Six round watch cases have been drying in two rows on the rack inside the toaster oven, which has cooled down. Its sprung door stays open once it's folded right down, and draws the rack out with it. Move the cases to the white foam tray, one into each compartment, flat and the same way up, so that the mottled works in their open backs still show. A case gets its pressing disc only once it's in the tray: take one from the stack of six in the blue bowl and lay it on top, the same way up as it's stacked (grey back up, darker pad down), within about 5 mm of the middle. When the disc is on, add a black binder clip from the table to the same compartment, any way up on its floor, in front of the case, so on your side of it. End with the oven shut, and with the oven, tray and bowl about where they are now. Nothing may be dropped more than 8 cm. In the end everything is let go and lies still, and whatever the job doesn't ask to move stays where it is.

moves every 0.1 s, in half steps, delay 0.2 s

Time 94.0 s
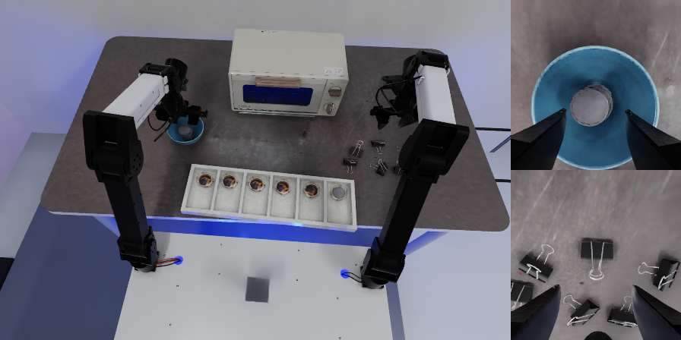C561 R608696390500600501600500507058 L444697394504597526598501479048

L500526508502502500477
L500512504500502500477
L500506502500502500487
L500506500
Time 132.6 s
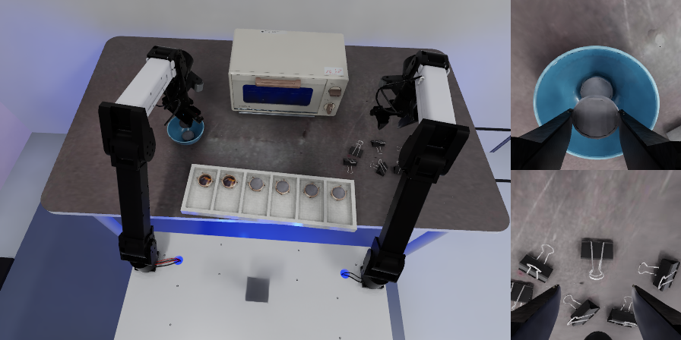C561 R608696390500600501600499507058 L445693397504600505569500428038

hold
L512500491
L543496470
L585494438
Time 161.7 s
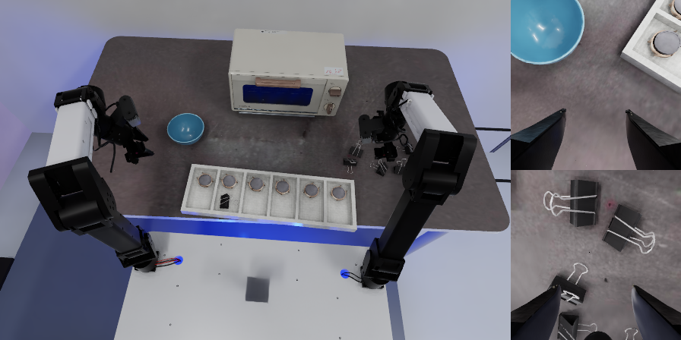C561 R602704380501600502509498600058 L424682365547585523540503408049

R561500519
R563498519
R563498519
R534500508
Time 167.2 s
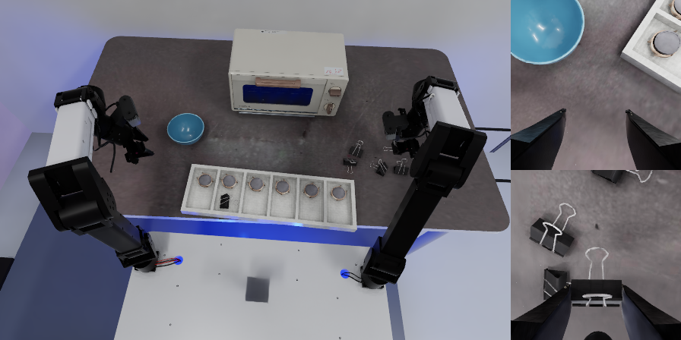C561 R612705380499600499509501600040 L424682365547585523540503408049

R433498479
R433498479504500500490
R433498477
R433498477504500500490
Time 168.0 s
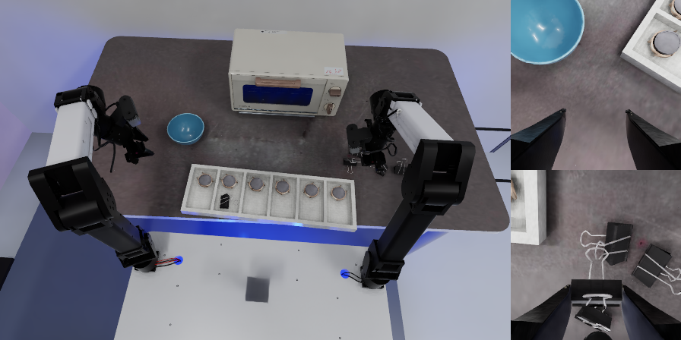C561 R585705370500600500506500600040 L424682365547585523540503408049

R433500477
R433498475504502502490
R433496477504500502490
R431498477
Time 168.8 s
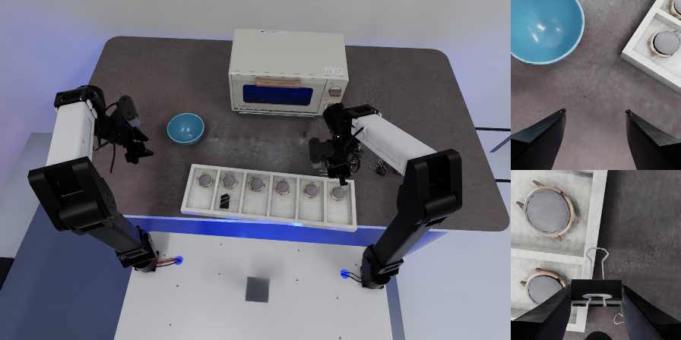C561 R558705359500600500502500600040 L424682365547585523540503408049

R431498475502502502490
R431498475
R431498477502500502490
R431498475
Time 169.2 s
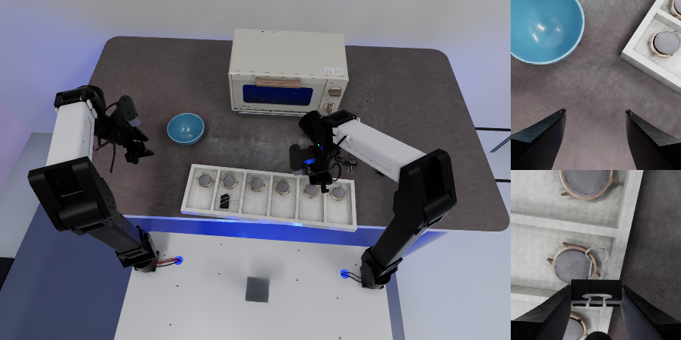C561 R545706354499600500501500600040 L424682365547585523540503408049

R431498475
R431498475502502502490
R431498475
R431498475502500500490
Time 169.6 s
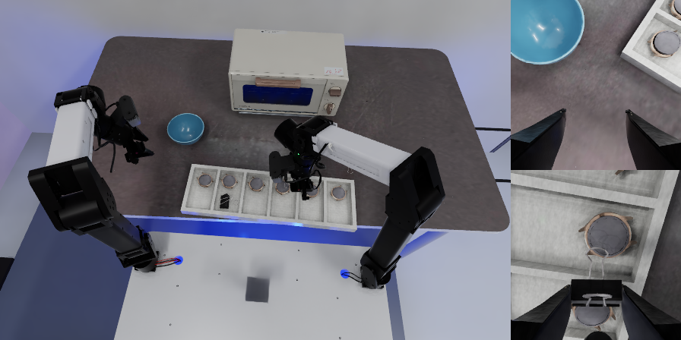C561 R532706349499600500500500600040 L424682365547585523540503408049

R433498475
R459498484
R463498488
R461498488
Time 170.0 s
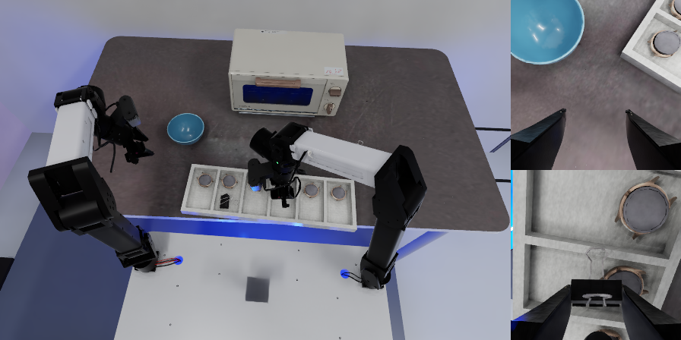C561 R520706344500600500498500600040 L424682365547585523540503408049

R457498484
R471498489502500502490
R476498493
R478498495
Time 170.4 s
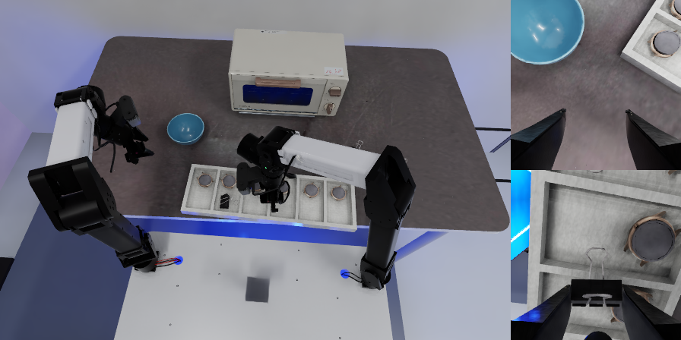C561 R514706341500600501499499600040 L424682365548585523540503408049

R478498495
R482498495
R482498495
R482498497
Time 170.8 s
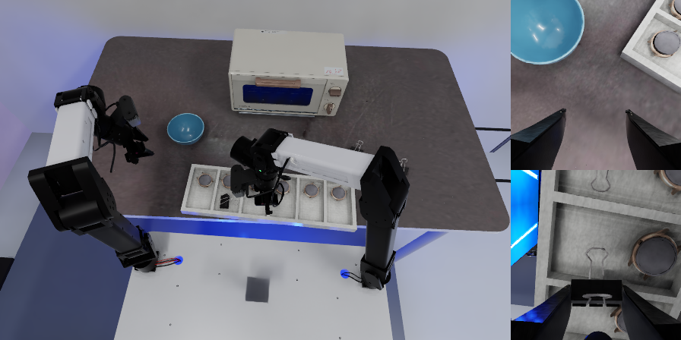C561 R510706340500600501498499600040 L424682365548585523540503408049

R482498497
R486498499
R492498498
R496498502
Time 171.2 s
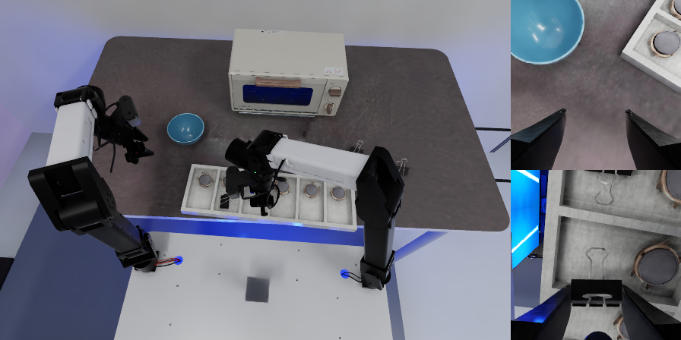C561 R508706339500600501498499600040 L424682365547585523540503408049

R496498502
R496498502
R496498502
R496498502
R496498502
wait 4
R500524500
R500548498
R502554498
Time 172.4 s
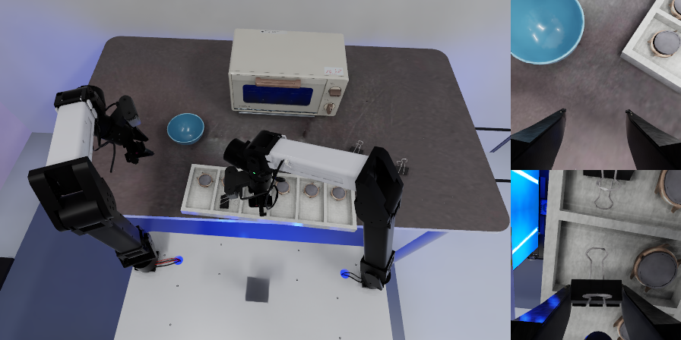C561 R507706339499600502499498600040 L424682365547585523540503408049

R500546500
R498526502
R498512502
R500504502498498500514
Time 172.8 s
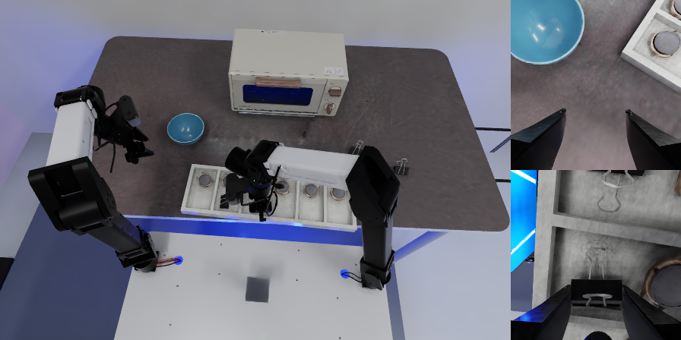C561 R507715339499600502499498600040 L424682365547585523540503408049

R502504500498498500511
R502478500498500500515
R502452498498500500508
R504430498
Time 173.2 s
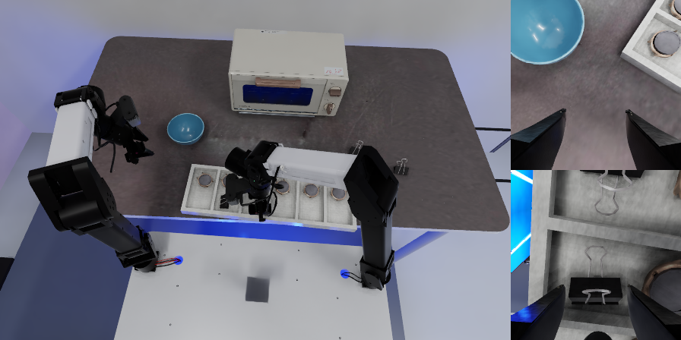C561 R507714339499600502499498600054 L424682365547585523540503408049

R506424496
R506454494
R508484492
R506502492
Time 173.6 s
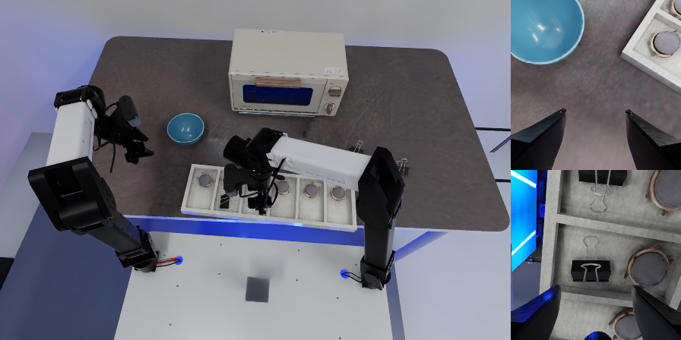C561 R507701340497600503499497600058 L424682365547585523540503408049

R502502494
R502502496
R502502496
R502502496
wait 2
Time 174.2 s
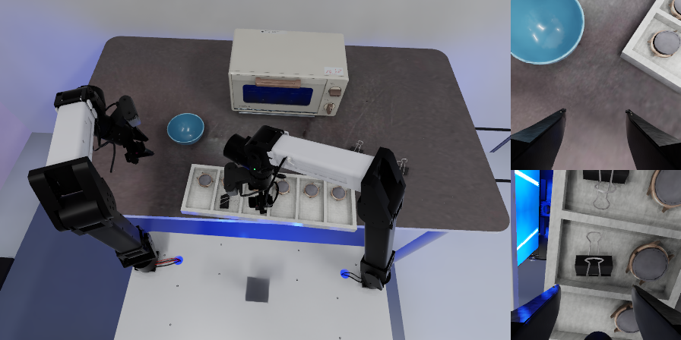C561 R507701339498600501499499600058 L424682365547585523540503408049

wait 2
R504500506
R517502523500504500500
R538502546500510500500
R560504569500514500500
R578504584502516500500
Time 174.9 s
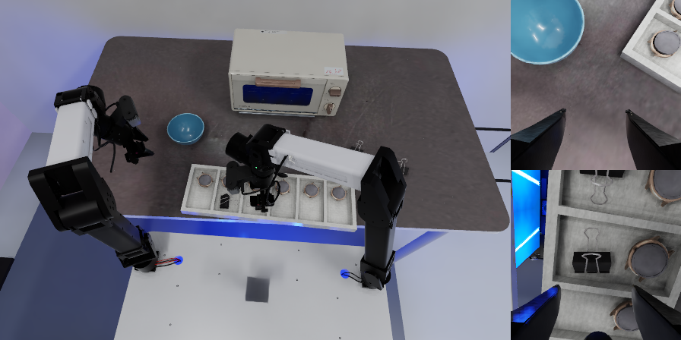C561 R511702342499600500502500600058 L424682365547585523540503408049

R599504593502520500500
R617504594502522500500
R635504591502524502500
R650504581502524502500
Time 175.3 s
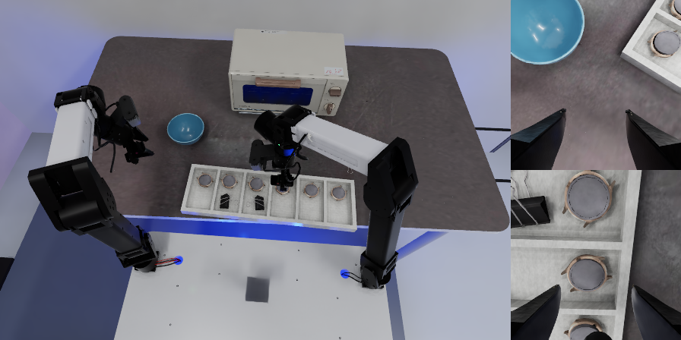C561 R530703359500600500518500598058 L424682365547585523540503408049

R660504566502524502500
R665504550502524502500
R666502534502524500500
R661502518502524500500
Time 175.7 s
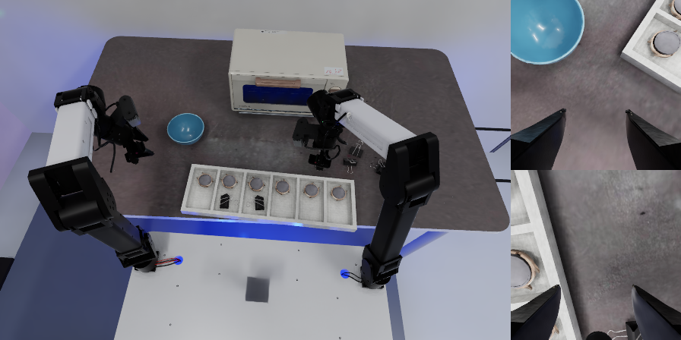C561 R562705372500600500537500593058 L424682365547585523540503408049

R650500502502522500500
R638500491502520502500
R617500484502516502500
R593500481502512500500
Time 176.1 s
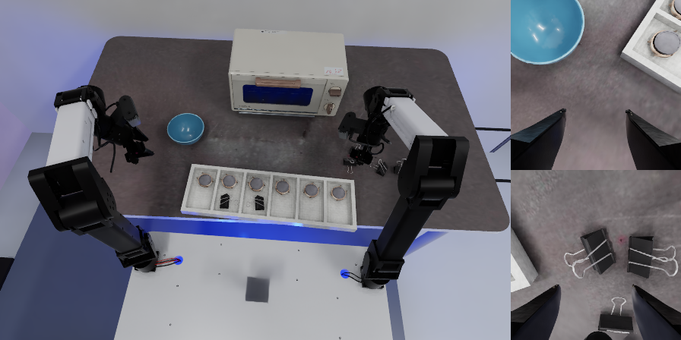C561 R593705372500600500554500584058 L424682365547585523540503408049

R567498483504508500500
R540498490
R516498497
hold
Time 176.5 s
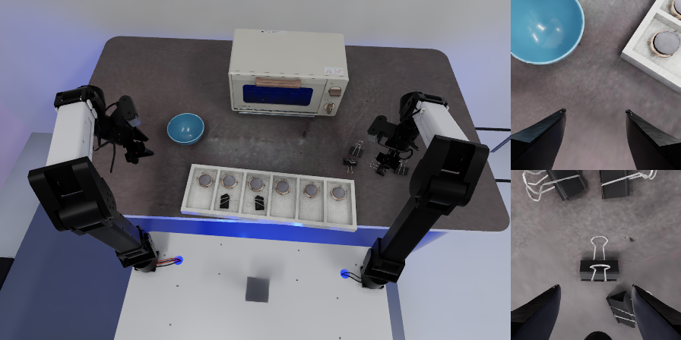C561 R607705368501600501560499580058 L424682365547585523540503408049

hold
R500496502
hold
hold
R498520502
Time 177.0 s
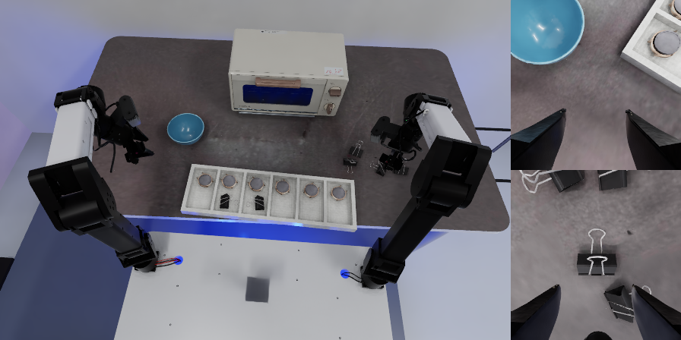C561 R607705368500600502559499581058 L424682365547585523540503408049

R496540502
R496548502
R498546504
R498540504
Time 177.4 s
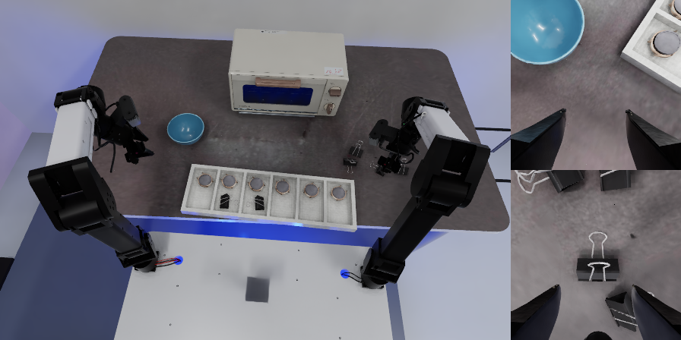C561 R607711368500600502559499581058 L424682365547585523540503408049

R498536502
R498522502500502500472
R500510502500502500472
R500504502500502500484
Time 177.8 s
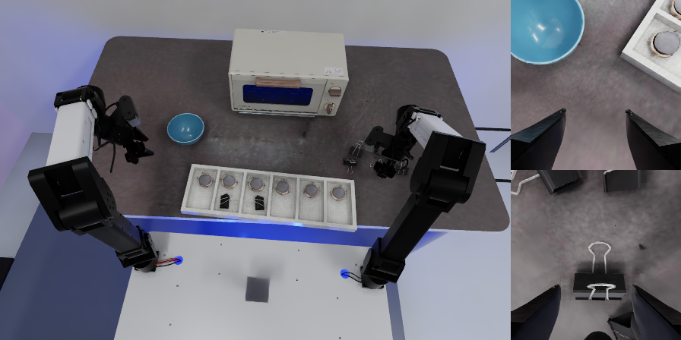C561 R607717368500600502559498581046 L424682365547585523540503408049

R498502500498500500491
R498502500498500500491
R498502498498500500491
R498476498
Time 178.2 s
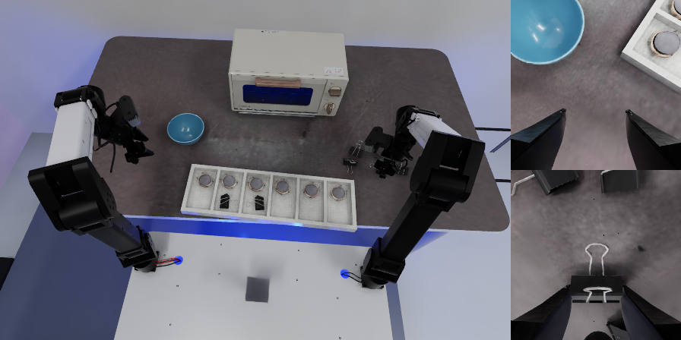C561 R607717369500600502559498581040 L424682365547585523540503408049

R500448498
R500428498
R500424496
R500456494
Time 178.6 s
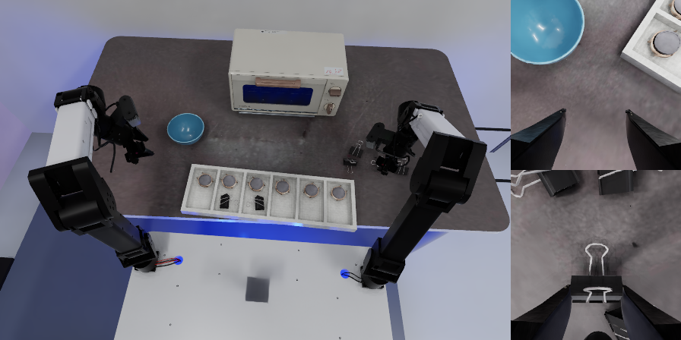C561 R607709369501600503559498581040 L424682365547585523540503408049

R500484492
R500498494
hold
hold
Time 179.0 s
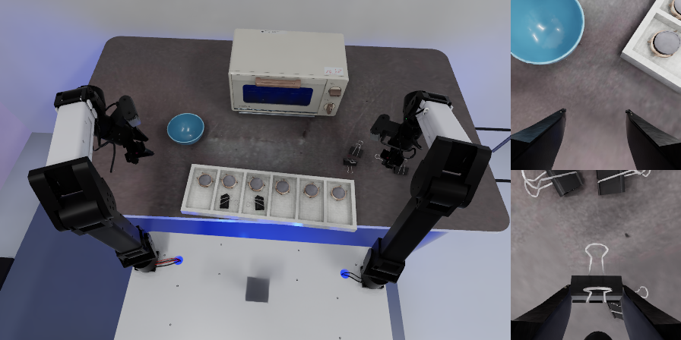C561 R607704369500600502559498581040 L424682365547585523540503408049

hold
R488496495
R453490478
R408486455
R378484428
R373490402
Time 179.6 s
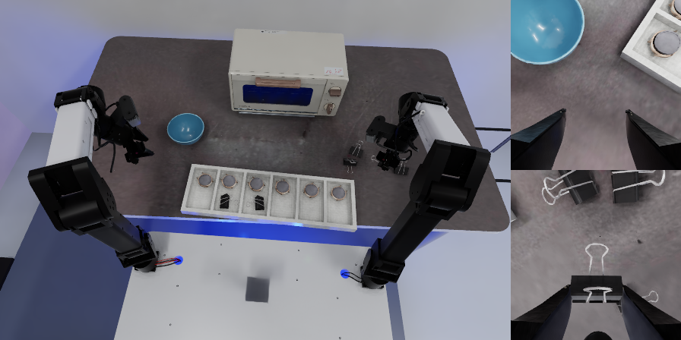C561 R598703364500600501558499582040 L424682365547585523540503408049

R384498386500504500490
R408508381
R434514389
R459516410
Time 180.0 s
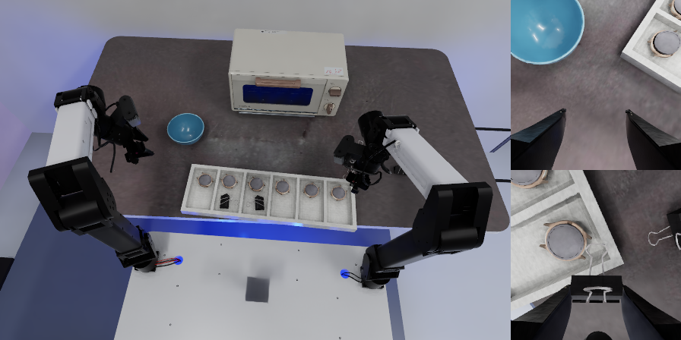C561 R574702343499600501556500583040 L424682365547585523540503408049

R479512445
R495504480
hold
R502500504
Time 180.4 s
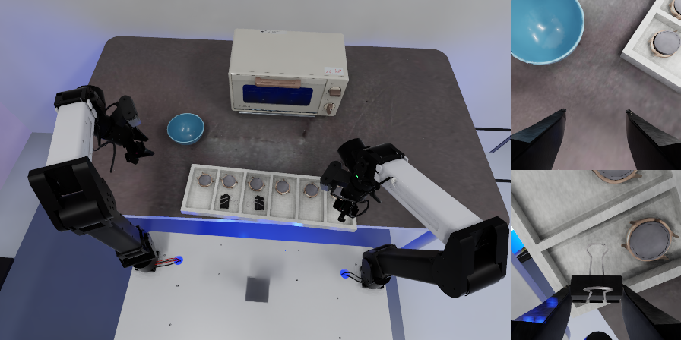C561 R568704330499600500558500581040 L424682365547585523540503408049

R502500504
R502500504
hold
hold
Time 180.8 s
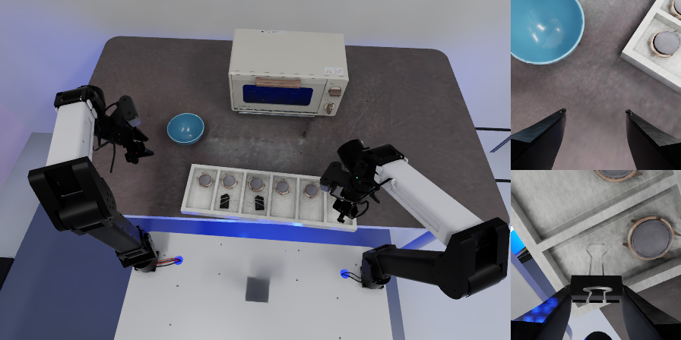C561 R568704330500600501559500581040 L424682365547585523540503408049

hold
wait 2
R500528500
R502554500
R500556502
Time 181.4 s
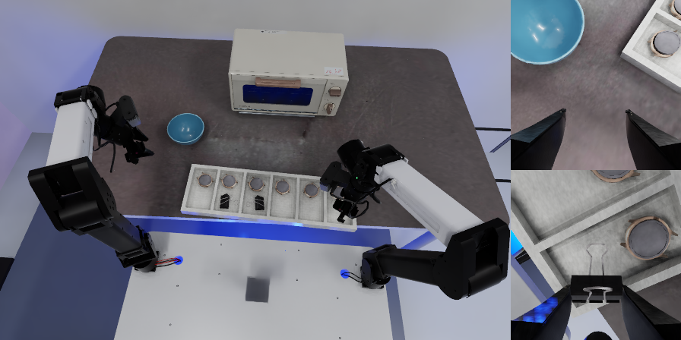C561 R568706330500600502559499581040 L424682365547585523540503408049

R498546506
R498524506
R498510504
R498502504502498502514
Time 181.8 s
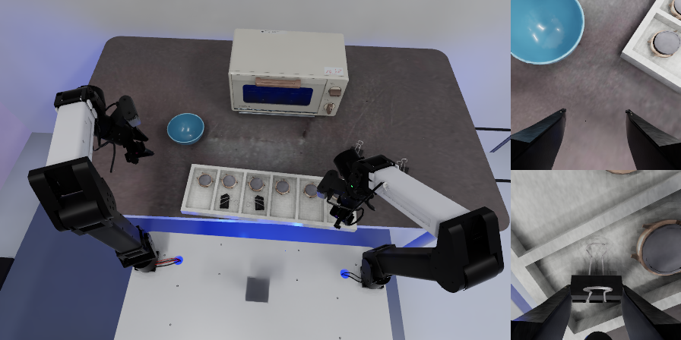C561 R569715330500600501559499581040 L424682365547585523540503408049

R498502504502498502511
R500476504502498500515
R500448502500498500508
R502430498
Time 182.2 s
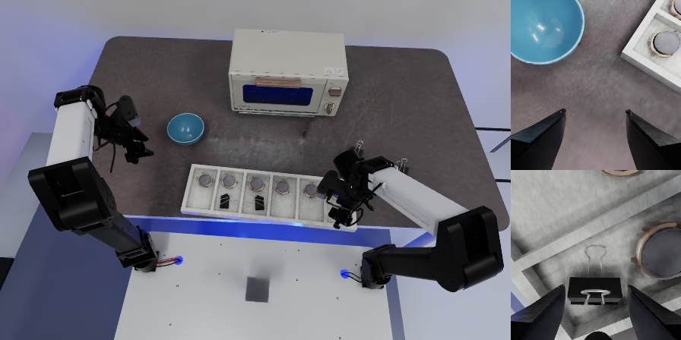C561 R568714330500600502559498581054 L424682365547585523540503408049

R504428492
R503456490
R501484490
R502498492
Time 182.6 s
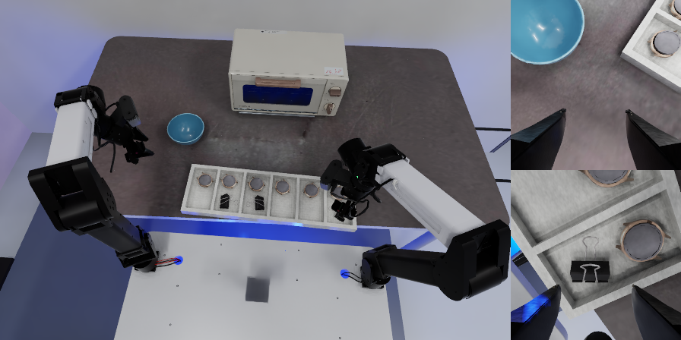C561 R568702331499600504558498581058 L424682365547585523540503408049

hold
hold
hold
hold
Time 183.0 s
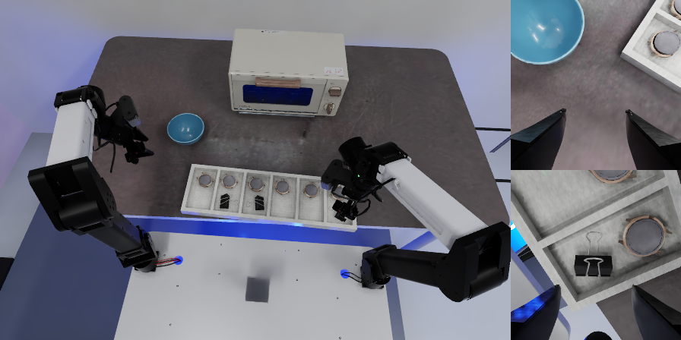C561 R568701330500600502558498581058 L424682365547585523540503408049

hold
hold
R502500508500506500500
R514496529500520500500
R529490559500540500500
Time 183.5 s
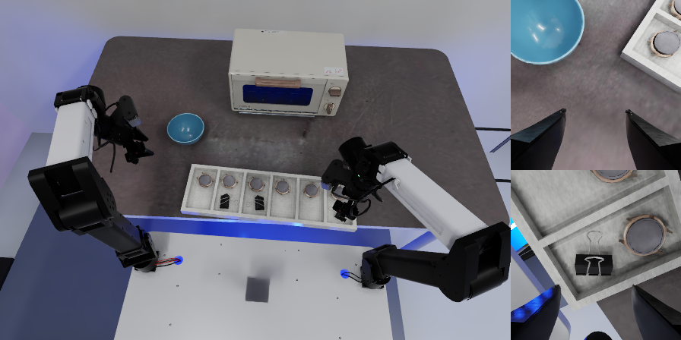C561 R569701331500600502559499581058 L424682365547585523540503408049

R550490586500560502500
R573494602500572502500
R600500607502582502500
R623508604502586502500
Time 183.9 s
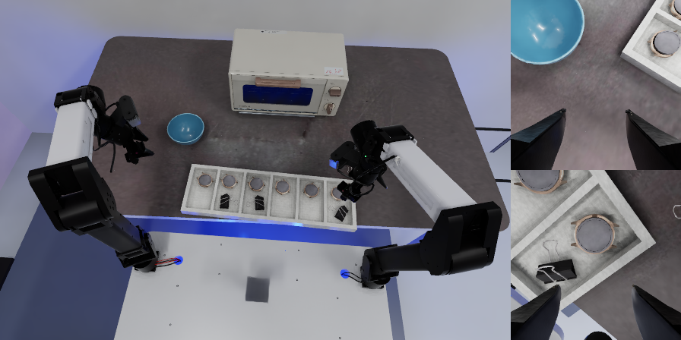C561 R578700344501600501583499557058 L424682365547585523540503408049

R643516589502586500500
R646522569502580500500
R636524545502570502500
R611522526502554502500
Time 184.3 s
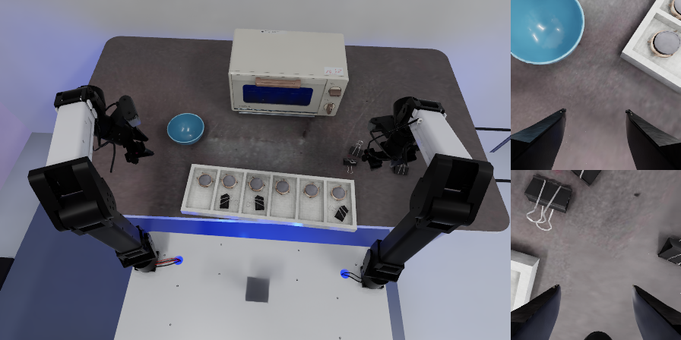C561 R605702360502600501600498505058 L424682365547585523540503408049

R569516515500534502500
R526508509500516502500
R504504506
R498504502
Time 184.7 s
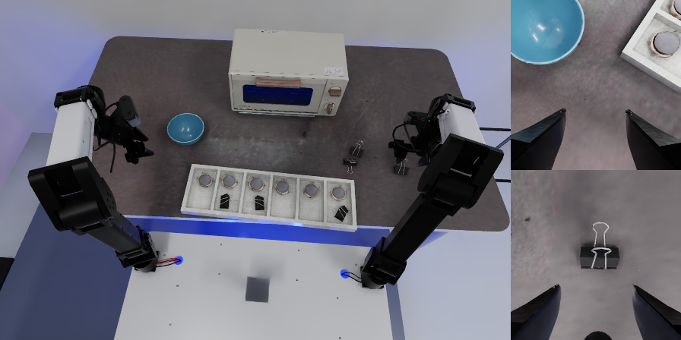C561 R620705363501600501598499480058 L424682365547585523540503408049

R498504500
R500504500
R500504500
hold
hold
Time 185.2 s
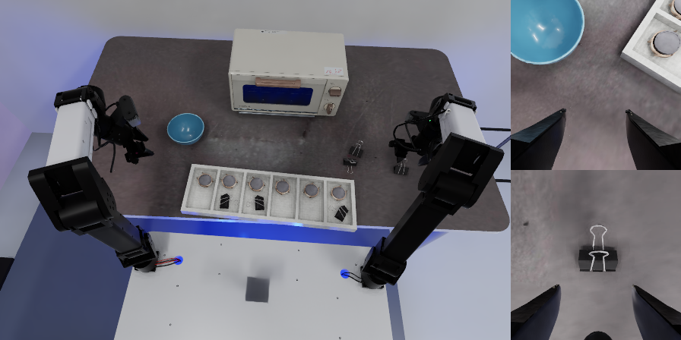C561 R620705364501600501598499479058 L424682365547585523540503408049

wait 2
R502520504
R503540510
R503550510
R503546510
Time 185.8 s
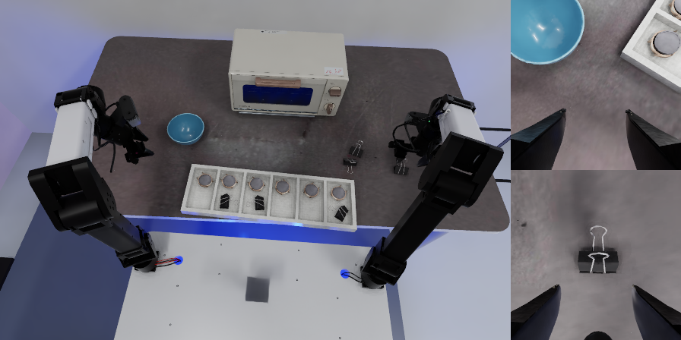C561 R620709364500600500598500478058 L424682365547585523540503408049

R502538508
R500534508
R500520506502500498472
R500508504502500498472
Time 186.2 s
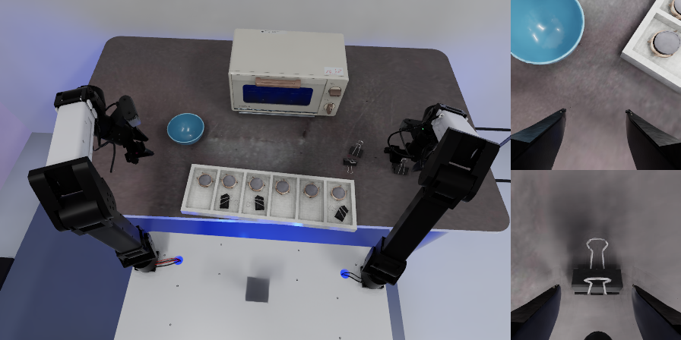C561 R620716365500600500598500478058 L424682365547585523540503408049

R500500502502500498485
R500500500500500500491
R500500502500500500491
R500500502500500500491
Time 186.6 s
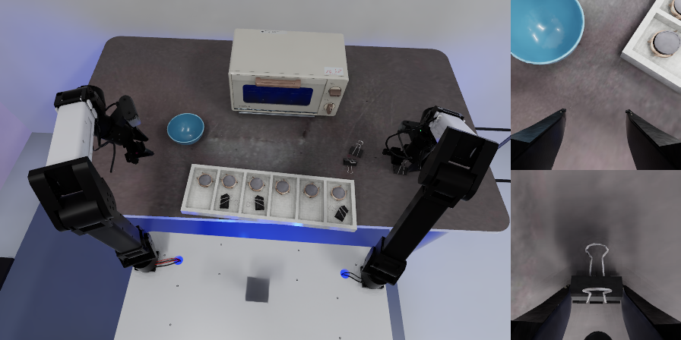C561 R620718365501600501597500478040 L424682365547585523540503408049

R500472500
R500446500
R498428498
R498426496
R498454494
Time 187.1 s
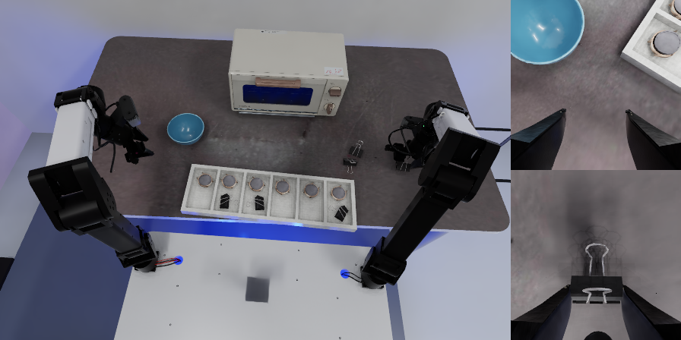C561 R620709366501600502597499478040 L424682365547585523540503408049

R498482492
R498500494
hold
hold
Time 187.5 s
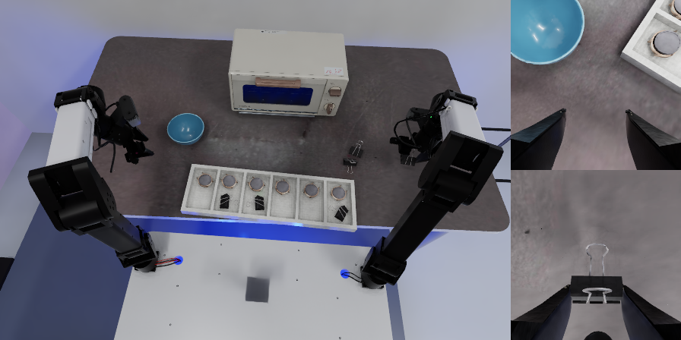C561 R620704366501600501597499478040 L424682365547585523540503408049

R494500500
R476500505
R448500511
R423500516500498500490
R401498519
R383500516500498498490
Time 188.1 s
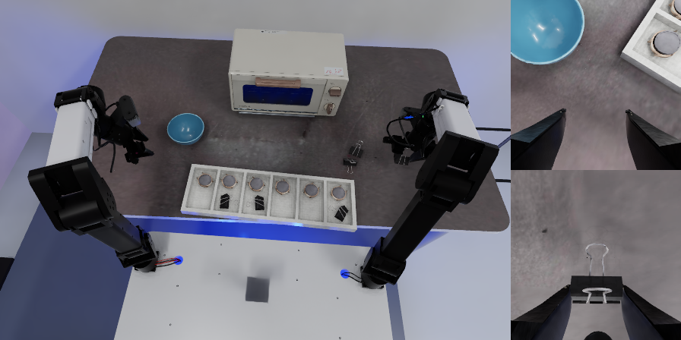C561 R611704367500600500598500479040 L424682365547585523540503408049

R368500507
R360500495502500498490
R353500481502500498490
R350500468502500498490
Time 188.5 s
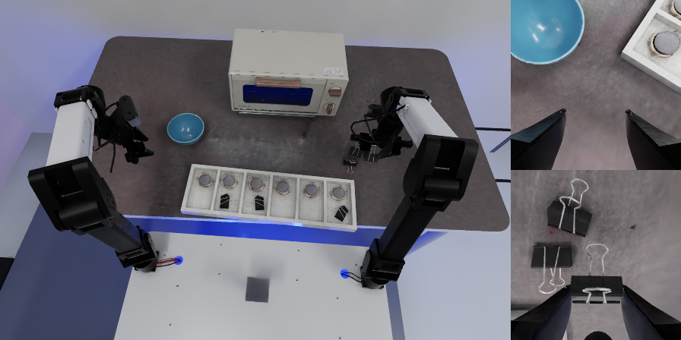C561 R585704368499600500599501483040 L424682365547585523540503408049

R353498453502500498490
R363498441
R372498428502502498490
R386500420
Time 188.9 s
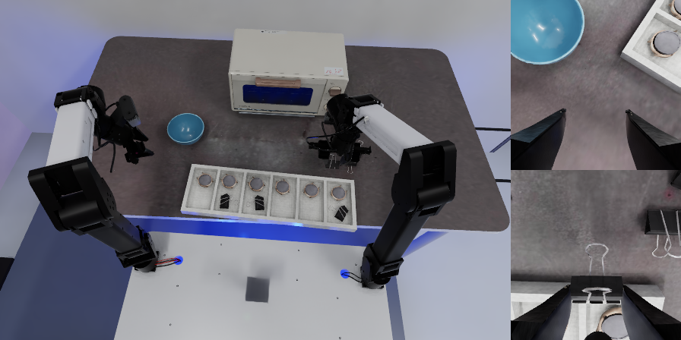C561 R555704359499600499599501487040 L424682365547585523540503408049

R402500417504502498490
R416498418
R432498423504502498490
R448498431504502498490
